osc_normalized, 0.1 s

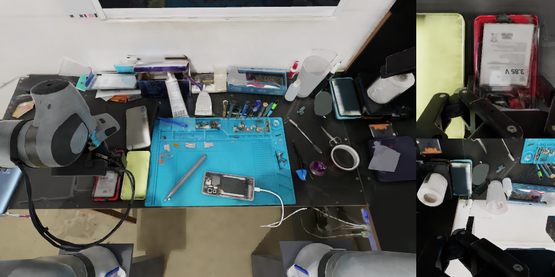R 347 -366 389, 45 -2 -89, 0 100 -3, 88. L 278 309 9, -26 0 -97, 0 100 0, 77. Camera 73 -5 711, 42 0 -91, -1 -100 0

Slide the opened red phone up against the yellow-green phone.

[0.000, 0.000, 0.000, 0.000, 0.000, 0.000, -1.00, 0.000, -0.003, 0.000, -0.006, 0.000, 0.001, -0.41]
